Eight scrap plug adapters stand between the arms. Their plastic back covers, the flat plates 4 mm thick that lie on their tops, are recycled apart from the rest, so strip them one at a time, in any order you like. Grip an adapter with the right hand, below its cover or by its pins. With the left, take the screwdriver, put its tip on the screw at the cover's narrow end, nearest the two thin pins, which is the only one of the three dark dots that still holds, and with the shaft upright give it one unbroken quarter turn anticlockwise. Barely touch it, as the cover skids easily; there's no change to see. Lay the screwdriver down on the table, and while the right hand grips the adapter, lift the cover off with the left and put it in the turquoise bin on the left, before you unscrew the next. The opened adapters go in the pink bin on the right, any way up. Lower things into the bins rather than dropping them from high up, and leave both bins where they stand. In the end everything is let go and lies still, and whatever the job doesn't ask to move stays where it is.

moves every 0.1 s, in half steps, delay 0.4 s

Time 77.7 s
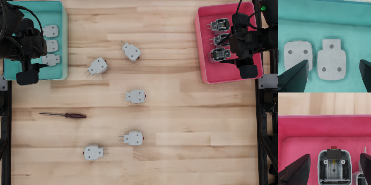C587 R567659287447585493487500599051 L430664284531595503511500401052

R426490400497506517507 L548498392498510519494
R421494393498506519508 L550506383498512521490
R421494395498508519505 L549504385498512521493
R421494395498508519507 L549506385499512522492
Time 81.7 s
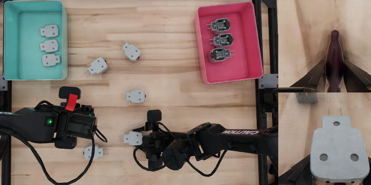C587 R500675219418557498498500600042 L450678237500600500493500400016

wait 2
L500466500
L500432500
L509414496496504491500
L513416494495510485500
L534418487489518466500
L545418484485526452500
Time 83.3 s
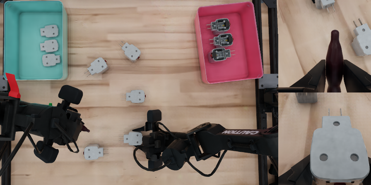C587 R500675219418557498498500600042 L466641230551580470458493410016

L558462473467536458500
L561466474466538460500
L560474473465538463500
L561478474464538464500
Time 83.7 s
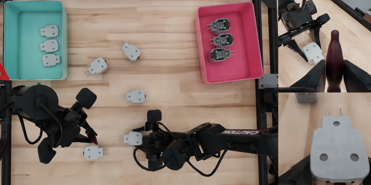C587 R500675219418557498498500600042 L478631225565550443437495423016

L552490479469532470500
L542502481475526474500
L524522489487514486500
L509536496495506494500
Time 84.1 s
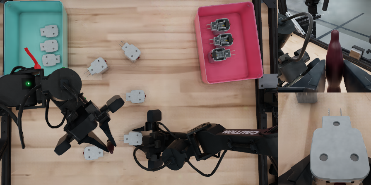C587 R500675219418557498498500600042 L489626220558521421420496440016

L502536499
L502530499
L502512499
L501504502
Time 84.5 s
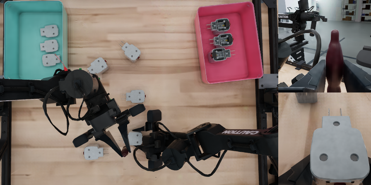C587 R500675219418557498498500600042 L496629217547500412412499453016

hold
hold
L501504502
L499510503
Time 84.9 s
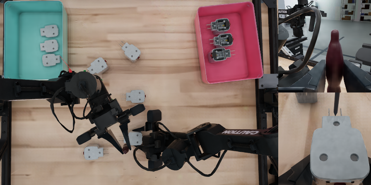C587 R500675219418557498498500600042 L496634217547500412412499453016

L499514503
L500514500
L502506499
hold
hold
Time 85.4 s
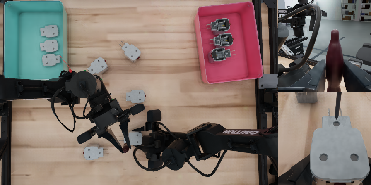C587 R500675219418557498498500600042 L496635218547500412412499453016

hold
L501500502500488500500
L501502502500476500500
L501502502498468501500
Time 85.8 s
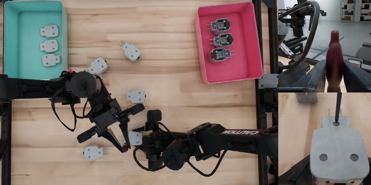C587 R500675219418557498498500600042 L495636218547500412412500453016

L501500502498466501500
L501502502498462501500
L502500504498458501500
L502500504498454501500
L502500504497452499500
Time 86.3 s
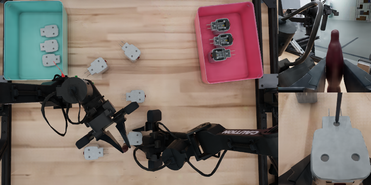C587 R500675219418557498498500600042 L496636218563500422422500437016

L502500504496450500500
L500500504496450502500
L500502504496448502500
L500502504496448502500
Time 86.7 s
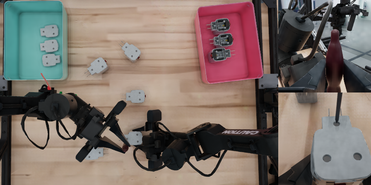C587 R500675219418557498498500600042 L496636218581500442442500419016

L500502504496448502500
L500500504496446502500
L500502504496448502500
L498502505498448501500
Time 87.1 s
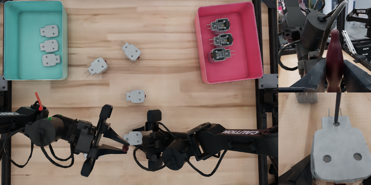C587 R500675219418557498498500600042 L496636219596499473473499404016

L498504505499450503500
L497502503499452503500
L497502503499454503500
L497502503498456501500
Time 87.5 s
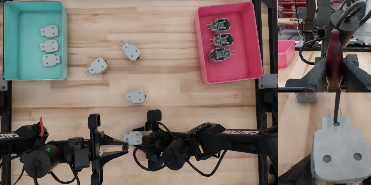C587 R499675219418557498498500600042 L496636219599499514514498401016

L499502503498460501500
L498502501498462501500
L499502503498466501500
L497502503498470501500
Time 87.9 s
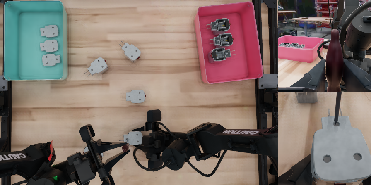C587 R499675219418557498498500600042 L496636220589500545545499411016

L498504501501482502500
L500502500501494502500
hold
hold
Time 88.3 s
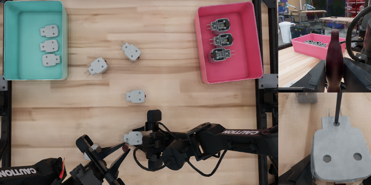C587 R499675219418557498498500600042 L496636220578500563563498422016

hold
hold
L498476501
L496450502
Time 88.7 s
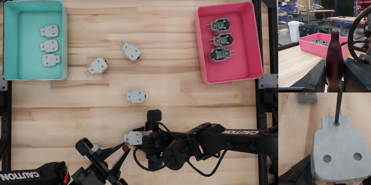C587 R499675219418557498498500600042 L496636220574500567567498426017

L485448507493510510500
L476458509488518517500
L456484515483532530500
L447496518480540538500
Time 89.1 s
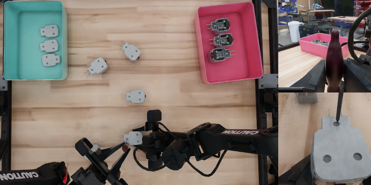C587 R499675219418557498498500600042 L496634221574500567567500426017

L439506521478544543500
L439510521477542546500
L439520521480540549500
L438528519481536550500
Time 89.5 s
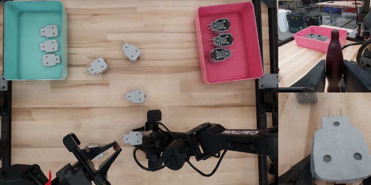C587 R499675219418557498498500600042 L489628223582518554554504416017

L440542518484532556500
L442550518487528559500
L445562519491524561500
L445570519493520562500
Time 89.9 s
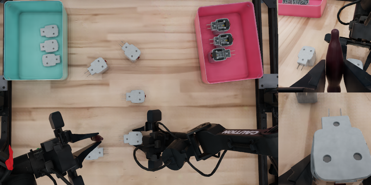C587 R499675219418557498498500600042 L477632227581553526528504404017

L445576519496520563500
L445576519497518565500
L450576516496518559500
L453576517496516554500
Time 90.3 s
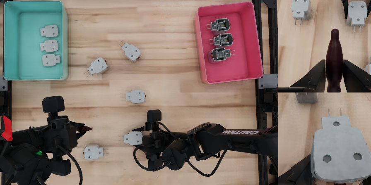C587 R499675219418557498498500600042 L463646232548587506507503400017

L472574511498510534500
L487574506498504519500
L498564501
L500552500
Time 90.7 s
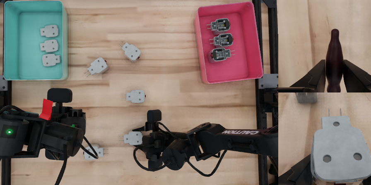C587 R499675219418557498498500600042 L453659235512599501496501400017

L504534498
L504522500
L504510500
L504502498
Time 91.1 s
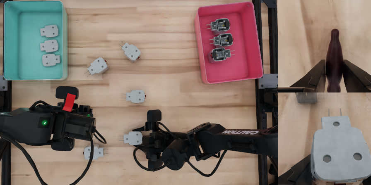C587 R499675219418557498498500600042 L450673237499600499493499400017

hold
hold
L502498499501500497518
L502498499501500497518
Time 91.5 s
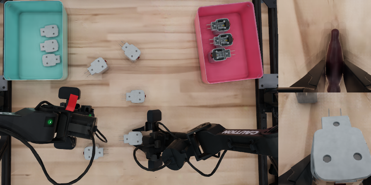C587 R499675219418557498498500600042 L450678237499600499493499400017

L502498499499500498513
L503498501
hold
hold
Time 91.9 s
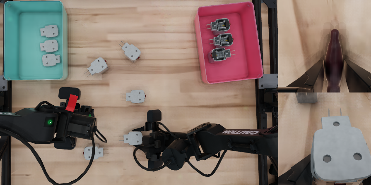C587 R499675219418557498498500600042 L450678236499600499492499400026

hold
L500462500
L500426500
L504410498
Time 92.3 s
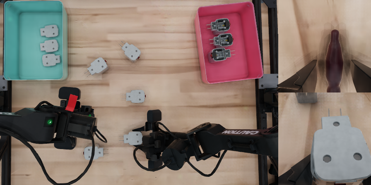C587 R499675219418557498498500600042 L450678236500600499492499400033

L505414498501500497500
L540426482500494480506
L567440469499490465506
L594454455500488452511
L609460450499486445508
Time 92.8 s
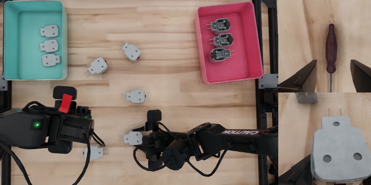C587 R499675219418557498498500600042 L451662236501600499492499400033

L615462448499486445512
L613464448499484445508
L598478455501486453509
L585494465500488461506
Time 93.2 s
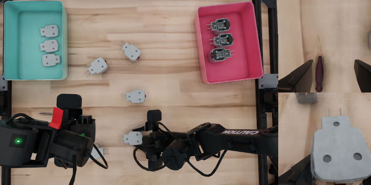C587 R499675219418557498498500600042 L465654229526597500498501400043

L562518481500494476505
L546536490500496487500
L534552498
L529556502
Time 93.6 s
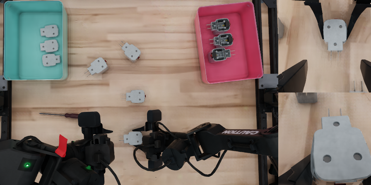C587 R499675219418557498498500600042 L486649220557582504508500400055

L517534503
L505512502
hold
hold
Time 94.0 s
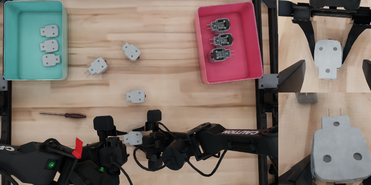C587 R499675219418557498498500600042 L495656218564576506511499401058

L507514501500504500500
L516530506500506500500
L519534507
L518528505500504500500
L515522504501502502495
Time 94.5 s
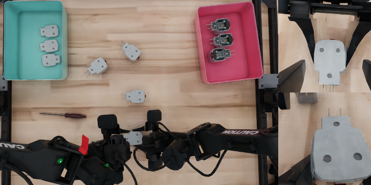C587 R499675219418557498498500600042 L497660218564576506510499401058

L515516500500500500495
L509508500500500500488
L503504501500500500488
L501500502500500500488
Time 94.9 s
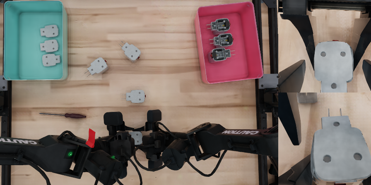C587 R499675219418557498498500600042 L500666219564577504507499400057

L501500502500500500488
L502500499500500500488
L500500500500500500488
L500500500500500500494
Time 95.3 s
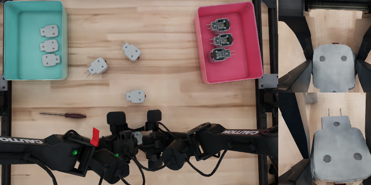C587 R499675219418557498498500600042 L501667219564577504507499400042

L500502500500500500494
L500500500500500500494
L500500500500500500504
L500500500
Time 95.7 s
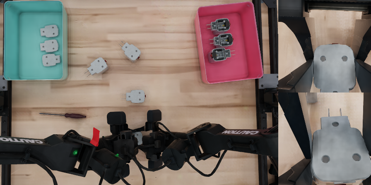C587 R499675219418557498498500600042 L501667219564577504507499400041

hold
hold
hold
hold
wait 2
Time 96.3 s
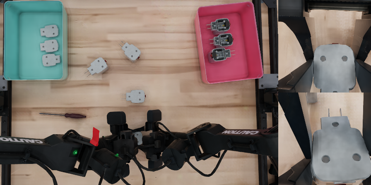C587 R499675219418557498498500600042 L501667219564577504507499400041

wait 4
L500490500
L499482498
L497464499
L496452500
L471438500
L451430503
L432448533500498504500
L423470562500498509500
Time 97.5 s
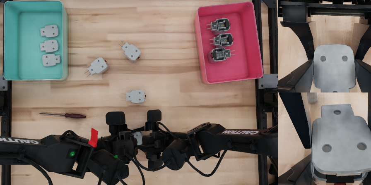C587 R499675219418557498498500600042 L501663219564577504507499400041

R513476500 L415490589499498512500
R524452500 L414498596499500512500
R534434502 L413502603501500511500
R537428503 L413502603501500511500
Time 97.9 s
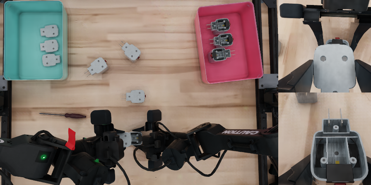C587 R499675219418557498498500600042 L491651223562578504508499400041

R551418505 L413502603501500513500
R561410507 L413502603500498513500
R574430532501498493500 L413500603500500513500
R582456555501498488500 L414500605501500513500
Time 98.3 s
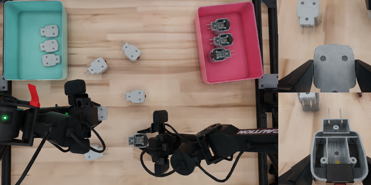C587 R504665219418557498497500600042 L473650243556583504508499400041

R591484579501496484500 L411500604501500513500
R595498588502494481500 L410502605501498513500
R598504594502496481500 L412500606501498513500
R600504593502496481500 L414498605501498513500
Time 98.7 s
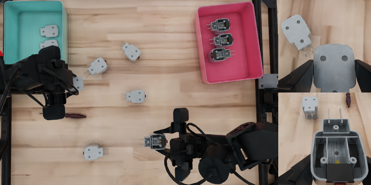C587 R517649223419559498497500600042 L456651264548588504510499400041

R600506593502494481500 L411498604501500513500
R600504593502492481500 L411500604500500513500
R599502591502494481500 L423510592501500511500
R600504593502494481500 L435522580501500511500
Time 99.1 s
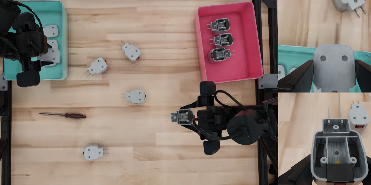C587 R536648241427568496494499600042 L438651285540591504511499401041

R597502592502494481500 L460550551501500506500
R594502591502494481500 L477570531502500504500
R569528565502496486500 L492578512
R544550544501498493500 L496574506
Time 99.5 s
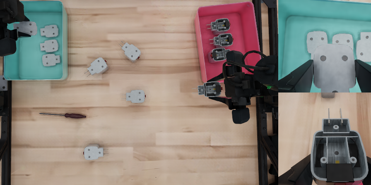C587 R559649262439579495491499600042 L420653306533595503511499401041

R519566518 L499558503
R505566506 L501542502
R500554500 L502520504
R498540501 L501506502
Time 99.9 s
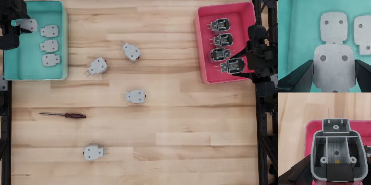C587 R573652275446584494487499599042 L417666309531595503511500401041

R498520501
R500508500
hold
hold
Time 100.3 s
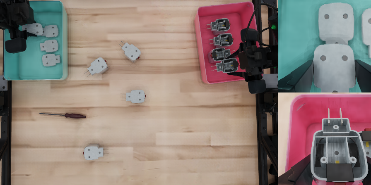C587 R574664277447585493487499599042 L417673309531595503511500401041

R500500500500500500514 L499500503500500500514
R500500500499500498509 L500500500500500500511
R500500500500500500505 L500500500500500500507
hold
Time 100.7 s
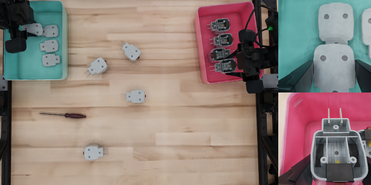C587 R574665277447584494487499599042 L417673309531595503511500401041

hold
hold
R500462500 L500460500
R500424500 L499420498
